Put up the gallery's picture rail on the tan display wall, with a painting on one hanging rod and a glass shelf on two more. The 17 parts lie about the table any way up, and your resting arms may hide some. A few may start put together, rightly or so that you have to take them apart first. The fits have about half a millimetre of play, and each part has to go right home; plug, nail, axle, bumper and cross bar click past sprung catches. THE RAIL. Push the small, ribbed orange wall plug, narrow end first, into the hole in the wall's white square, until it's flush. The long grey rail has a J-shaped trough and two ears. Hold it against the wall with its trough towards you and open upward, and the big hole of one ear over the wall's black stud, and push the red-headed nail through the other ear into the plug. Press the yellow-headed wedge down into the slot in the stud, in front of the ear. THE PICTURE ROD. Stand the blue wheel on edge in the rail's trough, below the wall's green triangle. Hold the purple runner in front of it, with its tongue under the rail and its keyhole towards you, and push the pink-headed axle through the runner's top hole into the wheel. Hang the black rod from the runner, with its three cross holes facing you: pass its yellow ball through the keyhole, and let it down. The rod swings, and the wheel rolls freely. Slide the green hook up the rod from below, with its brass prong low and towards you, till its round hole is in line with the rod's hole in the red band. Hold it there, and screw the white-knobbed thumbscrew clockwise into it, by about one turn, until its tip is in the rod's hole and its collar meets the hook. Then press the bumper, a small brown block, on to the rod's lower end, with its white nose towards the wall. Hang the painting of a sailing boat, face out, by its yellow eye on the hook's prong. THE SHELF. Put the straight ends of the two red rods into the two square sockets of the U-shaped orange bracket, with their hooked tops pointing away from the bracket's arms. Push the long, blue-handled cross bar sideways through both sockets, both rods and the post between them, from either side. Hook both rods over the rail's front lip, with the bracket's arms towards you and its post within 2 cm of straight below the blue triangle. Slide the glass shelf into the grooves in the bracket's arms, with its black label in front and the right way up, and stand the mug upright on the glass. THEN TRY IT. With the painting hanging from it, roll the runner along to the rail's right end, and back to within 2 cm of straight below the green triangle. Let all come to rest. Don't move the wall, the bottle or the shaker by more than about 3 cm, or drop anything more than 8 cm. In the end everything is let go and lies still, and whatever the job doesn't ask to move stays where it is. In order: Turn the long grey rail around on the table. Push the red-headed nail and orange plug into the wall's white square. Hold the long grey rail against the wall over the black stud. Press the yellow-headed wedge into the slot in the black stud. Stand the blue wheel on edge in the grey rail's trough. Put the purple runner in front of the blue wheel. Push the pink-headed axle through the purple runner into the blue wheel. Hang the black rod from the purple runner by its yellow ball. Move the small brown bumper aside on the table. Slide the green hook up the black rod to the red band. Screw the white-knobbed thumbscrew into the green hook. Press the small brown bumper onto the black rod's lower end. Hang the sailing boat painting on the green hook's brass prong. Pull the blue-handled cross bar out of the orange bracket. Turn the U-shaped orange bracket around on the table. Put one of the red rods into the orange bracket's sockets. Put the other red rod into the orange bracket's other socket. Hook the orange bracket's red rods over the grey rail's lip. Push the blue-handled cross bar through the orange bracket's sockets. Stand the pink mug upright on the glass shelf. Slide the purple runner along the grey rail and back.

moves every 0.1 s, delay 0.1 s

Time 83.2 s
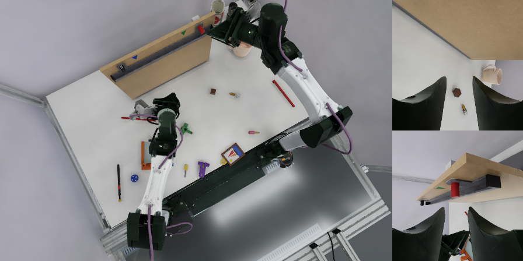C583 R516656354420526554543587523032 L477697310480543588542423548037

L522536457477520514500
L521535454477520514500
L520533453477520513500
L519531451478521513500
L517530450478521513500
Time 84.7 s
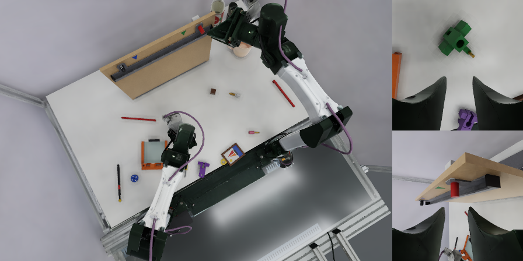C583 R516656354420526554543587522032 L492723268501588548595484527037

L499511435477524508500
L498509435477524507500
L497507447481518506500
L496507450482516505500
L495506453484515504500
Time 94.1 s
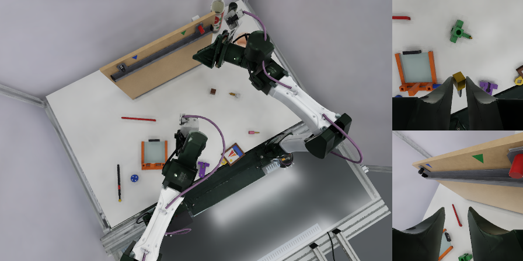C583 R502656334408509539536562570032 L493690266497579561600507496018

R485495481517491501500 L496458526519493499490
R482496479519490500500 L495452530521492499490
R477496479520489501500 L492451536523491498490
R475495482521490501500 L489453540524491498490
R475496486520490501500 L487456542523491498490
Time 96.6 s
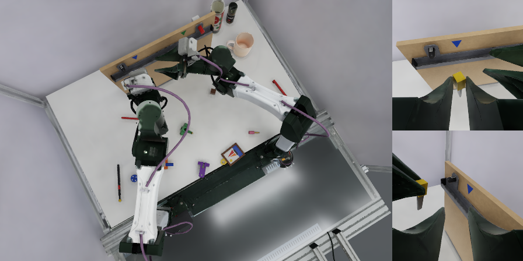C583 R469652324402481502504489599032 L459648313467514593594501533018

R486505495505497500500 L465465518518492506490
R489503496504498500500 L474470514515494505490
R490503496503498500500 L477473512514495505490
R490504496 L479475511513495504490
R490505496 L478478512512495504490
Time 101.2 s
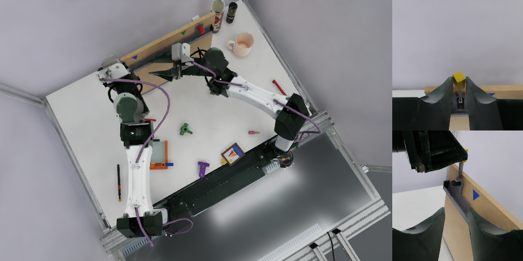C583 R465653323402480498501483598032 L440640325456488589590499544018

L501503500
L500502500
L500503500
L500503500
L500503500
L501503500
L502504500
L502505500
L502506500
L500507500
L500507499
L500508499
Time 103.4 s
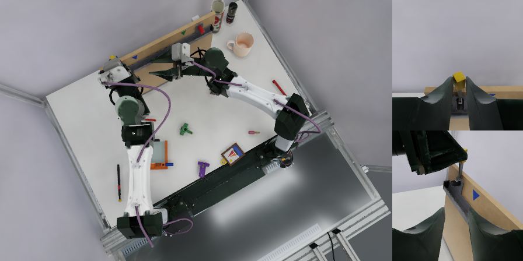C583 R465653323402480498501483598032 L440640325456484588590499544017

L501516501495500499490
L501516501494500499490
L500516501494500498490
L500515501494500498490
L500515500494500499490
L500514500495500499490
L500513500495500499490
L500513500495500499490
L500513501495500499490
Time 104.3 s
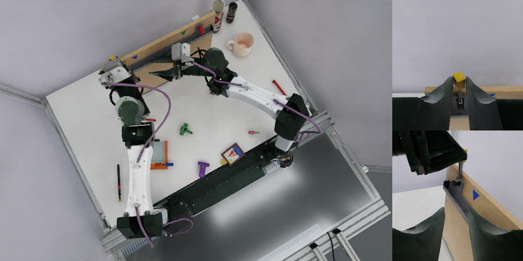C583 R465653323402480498501483598032 L440640325456484588590499544017

L500513501495500499490
L499513501496500499490
L500513502496500499490
L500512502496500499490
L500512502496500500490
L500512502496500500490
L500512502496500500490
L500509502497500500490
L500507502
L500504501499500500490
L500501501
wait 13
L499502502
L499502503498500501490
L499502503
L500502503
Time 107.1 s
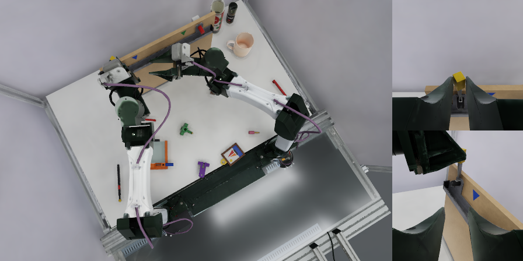C583 R465653323402480498501483598032 L440640324456485589590498544017

L500502503
L500502503
L500502503
L500502503
L500502503
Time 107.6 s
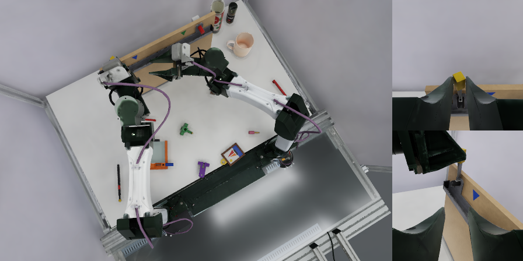C583 R465653323402480498501483598032 L440640325456486589590499544017

L500502502
L500502502
L500501502
L499502502
L499501502
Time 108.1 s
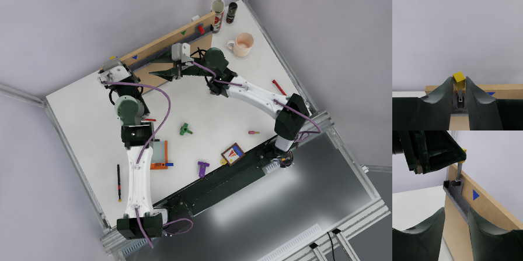C583 R465653323402480498501483598032 L440640325456486589590500544017

L500502502
L500502502
L500502502
L500502502
L500501502
L500502502
L500502502
L500502502
L500503502
L500504502
L500505501
L500506501
L500507501
L500507501
L500508501
L500509501
L500510501
L500512501
L500513501
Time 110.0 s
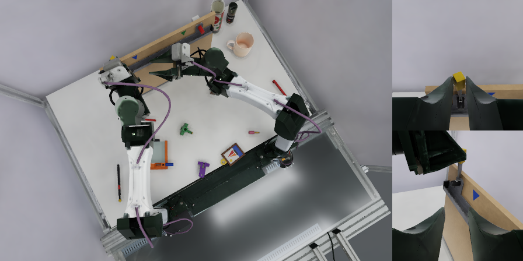C583 R465653323402480498501483598032 L440640325456485589590499544017

L501514501
L501515502
L501515502
L501515501
L500515501
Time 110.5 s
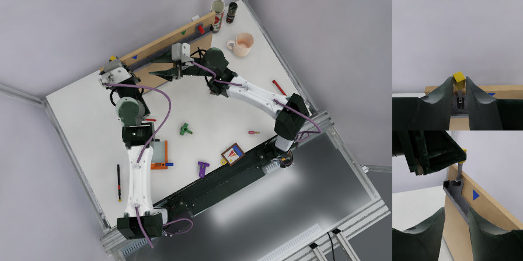C583 R465653323402480498501483598032 L440640325457483589590499544017

L500515501
L500515501497500499490
L500515501497500499490
L500515501497500499490
L500515501497500499490
L500515501497500499490
L500515501497500499490
L500515501497500499490
L500515501497500499490
L500515501497500499490
L499512501
L498508501499500500490
L498505501
L500501501500500500490
hold
hold
hold
hold
hold
L500502501
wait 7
L500502502498500499490
L499502502496500498490
L499502502496500498490
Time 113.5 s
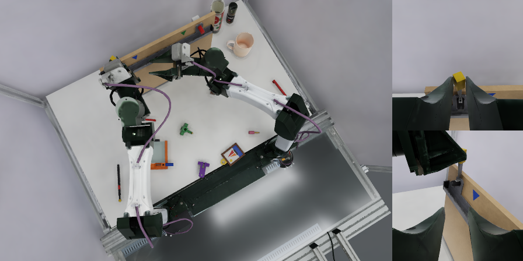C583 R465653323402480498501482598032 L440640325456485589590500544017

L500503501
L500503501
L500502500
L500502500
L500502500
L500502500
L500502500
L500502500
L500502500
L500502500
L501503500
L500502500
L500502500
L500502500
L500502500
L500502500
L500502500
L500502500
L500503500
L500504500
L500505500
L501506499
L500506499
L501507499
L501508499
L500509499
L500510499
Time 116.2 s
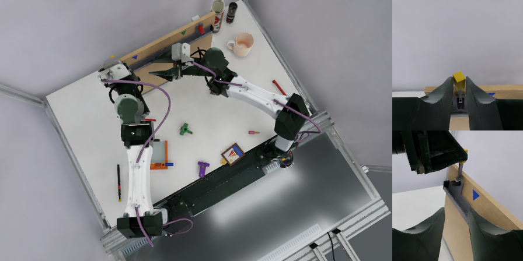C583 R465653323402480498501482598032 L440640325456486589590500544017

L500511499
L501512500
L501513500
L500514500
L500516500
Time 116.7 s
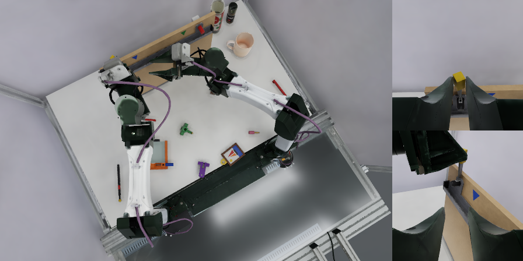C583 R465653323402480498501482598032 L440640325456485589590500544017

L500515500
L500515501
L500515501
L500515501
L500516501
L500516501
L500515501
L500515501
L500516501
L500516501
L500515501
L500515501
L500516501
L500512501498500499490
L500508501499500499490
L500505501
L500501501500500500490
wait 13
L500500500
L500499500
L501497499500502500490
L501496499500504501490
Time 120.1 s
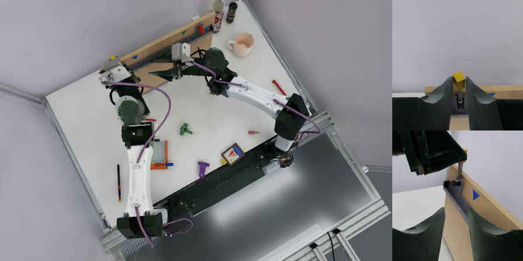C583 R465653323402480498501482598032 L440640325456485589590500544017

L501495499500507501490
L502494499500511501490
L502494499500515502490
L502494498500518502490
L502494498500520501490
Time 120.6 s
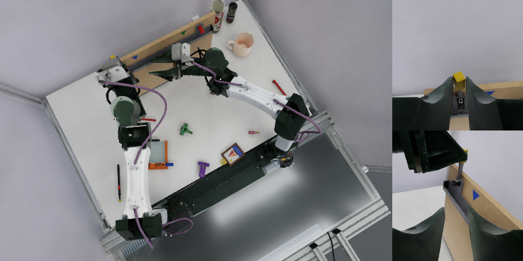C583 R465653323402480498501482598032 L440640325464486592593502536017

L503494497501521501490
L503494497501520501490
L503494497501519501490
L503494497501517501490
L503493497501515501490
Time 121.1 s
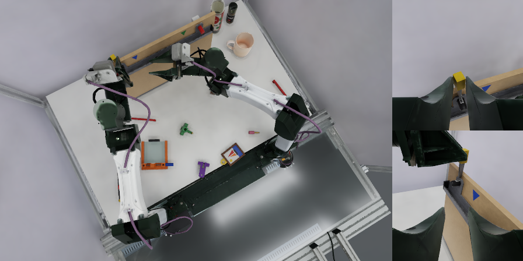C583 R465653323402480498501482598032 L440640326488487598599504513017

L503493497501511501490
L502493497501507500490
L502493497502504500490
L502493497502503500490
L501493497502502500490
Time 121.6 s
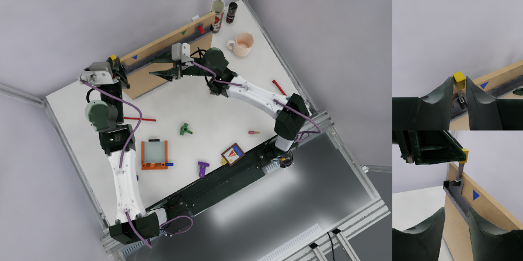C583 R465653323402480498501482598032 L441640326495488599600505505017

L501493497
L501493497
L501493497
L501494498
L501494498
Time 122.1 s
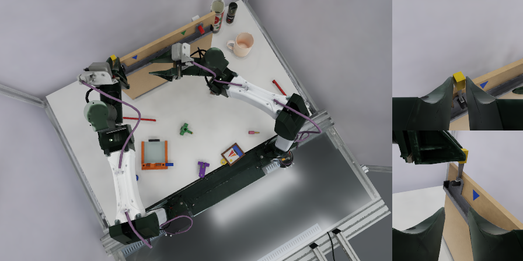C583 R465653323402480498501482598032 L441640326497488599600505504017

L501494498
L501494498
L501494498
L501494498
L501494498
L501494498
L501494498
L501494498
L501495498
L501496499
L500496499
L500496499
L500496499
L500496499
L500496500
L500496500
L500496500
L500497500
L500496500
L501499500
L502502500502500499490
L502502500
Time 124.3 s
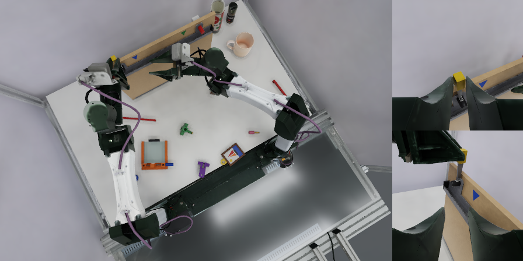C583 R465653323402480498501482598032 L441640325497488599600504503017

L501502500
hold
L500496501
L500497501
L500496501
L500496501
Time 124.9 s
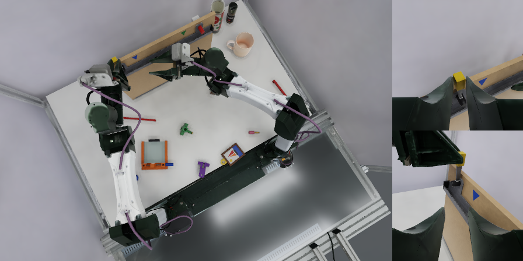C583 R465653323402480498501482598032 L441642325497489599600503503017

L499494501503499501490
L499491501504499501490
L499491501504499501490
L499492501503500501490
L500491501503500501490
L500491501503500501490
L500491501503500501490
L500494501503500501490
L500496501503499501490
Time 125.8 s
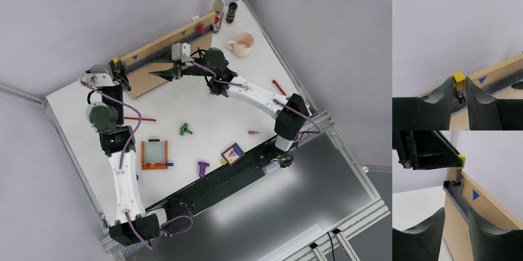C583 R465653323402480498501482598032 L441643325497489599600503503017

L500500501
L499505501
L499511501
L499515501
L498519502498499500490
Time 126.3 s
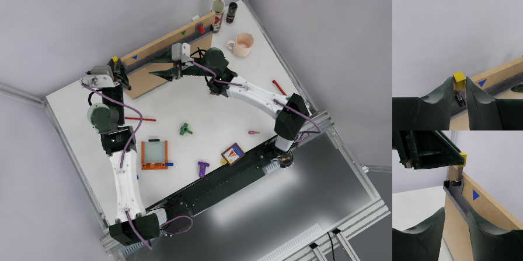C583 R465653323402480498501482598032 L441642325497485599600504503017

L498523502496498499490
L498526503494499499490
L498529503492499498490
L499531503491499498490
L499530503491499498490
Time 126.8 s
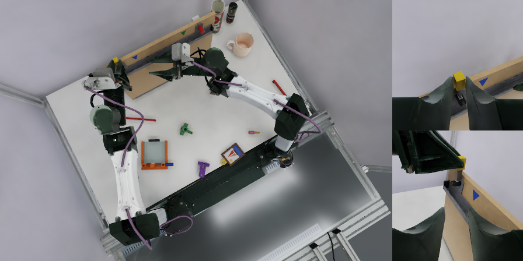C583 R465653323402480498501482598032 L441644325496484599600503504017

L499528503492499499490
L499525502493499499490
L499522502494500499490
L499517501496500500490
L500510501
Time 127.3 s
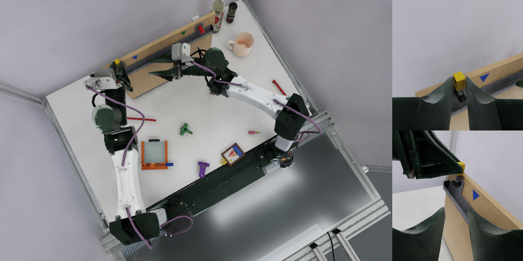C583 R465653323402480498501482598032 L441646326496486599600503505017

L500506501498500500490
L499506501
L499506501
L499506501
L500506501
L500506501
L500506501
L499506501
L500506501
L500506501
L499506501
L499506501
L500506501
L500506501
L500505500
L500505500
L500505500
L500505500
L500505500
L500505500
L500505500
L499504500
L499504500
L500504500
L500506501500499500490
L500507501501499500490
L501510501
L501513502500498499490
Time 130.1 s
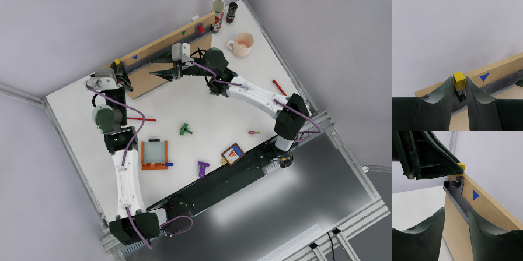C583 R465653323402480498501482598032 L441647325496485599600503505017

L501515502
L501517502
L501517502
L501516502497499499490
L501514502498500499490
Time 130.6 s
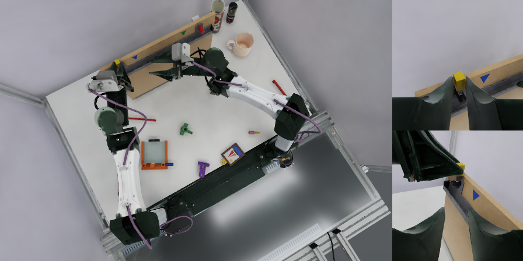C583 R465653323402480498501482598032 L441647325495482598600503506017

L501511501499500500490
L501506501
L501502501500500500490
L501502501
L501502501
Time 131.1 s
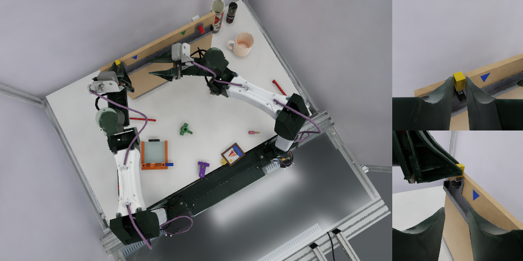C583 R465653323402480498501482598032 L441647325494482598600503507017

L501502501
L501502501
L501502501
L501502501
L501502501
L501502501
L501502501
L501502501
L501502501
L501502501
L501502501
L501505501
L501507502499500499490
L501510502498499499490
L500512503497499498490
L501513503498499498490
L501515503
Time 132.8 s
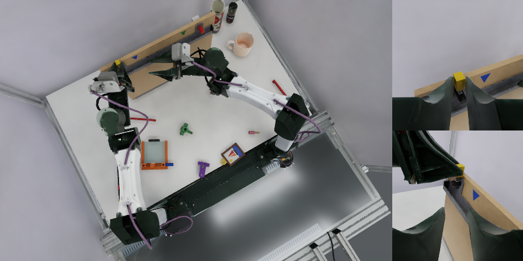C583 R465653323402480498501482598032 L441647325493481598600503508016

L501514503
L501512503
L501510502498500499490
L501507502499501500490
L501504502500501500490
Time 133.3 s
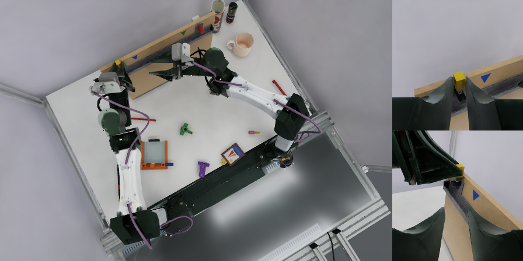C583 R465653323402480498501482598032 L441648325492480598600503509016

L501501501501501500490
L501501501
L501501501
hold
L501501501
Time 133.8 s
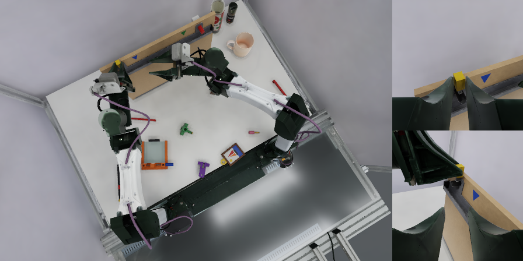C583 R465653323402480498501482598032 L441648325492479598600503509016

L501501501
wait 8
L500494501
L501486501
L501486501501500500520
L501487501501500500520
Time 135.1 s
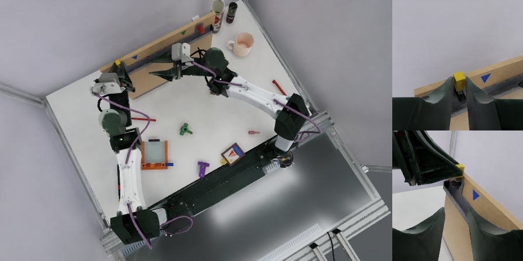C583 R465653323402480498501482598032 L441648325492480598600503509017

L501487501502500500518
L498482498503500501500
L497482497503499501500
L497482497
L497482497503499500500
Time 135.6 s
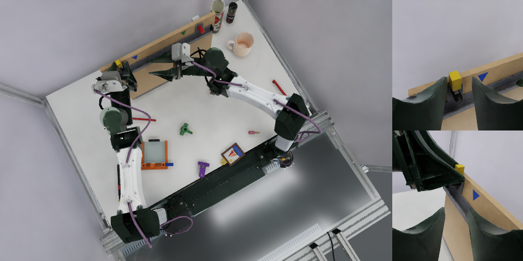C583 R465653323402480498501482598032 L442649326493482598600503507036

L498482497504500500500
L499483497504500501500
L499485490505500501500
L499486483505500501500
L498492475504499501500
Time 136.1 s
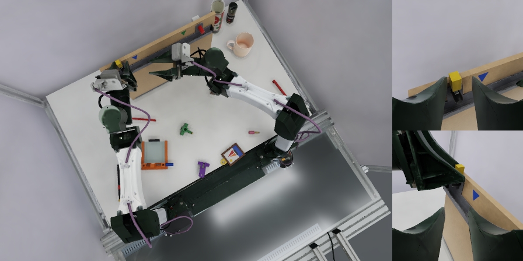C583 R465653323402480498501482598032 L442649327493483598600503507036

L496497466502498500500
L489507462498496499523
L483512462496495498523
L478516465493493497517
L477521468491493496500
